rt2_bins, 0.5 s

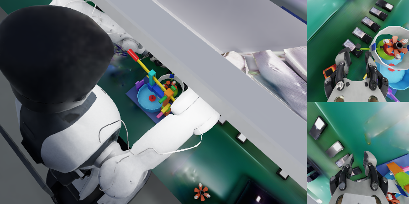R 437 -281 120, -10 -40 -91, -82 55 -15, 30. L 534 52 134, 44 -66 -61, -82 -57 2, 41. Camera 54 -318 1131, 24 25 -94, 71 -70 0

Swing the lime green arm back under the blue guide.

0 112 112 127 133 127 101 181 136 116 116 128 128 128 168
